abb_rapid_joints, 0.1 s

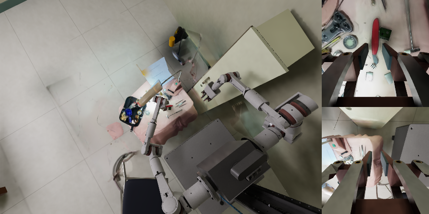R joints 59 113 80 100 37 56 70, 409 -194 283, 1 9 -100, -100 0 -1, 19. L joints -136 -98 143 -66 -45 92 58, 564 23 28, -9 -25 -96, -93 36 -1, 30. Camera 305 258 1436, 19 -14 -97, -57 -82 0
T_ROB_R: MoveAbsJ [59.5,112.7,79.7,100.0,36.6,56.5,70.1], vmax, fine, tool0;
T_ROB_R: g_MoveTo 19.2;
T_ROB_L: MoveAbsJ [-136.3,-97.8,143.1,-65.9,-45.0,92.2,57.6], vmax, fine, tool0;
T_ROB_L: g_MoveTo 29.7;

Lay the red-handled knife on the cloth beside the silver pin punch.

T_ROB_R: g_MoveTo 20.1;
T_ROB_L: MoveAbsJ [-136.4,-97.9,143.2,-65.4,-44.9,92.3,57.5], vmax, fine, tool0;
T_ROB_L: g_MoveTo 28.7;
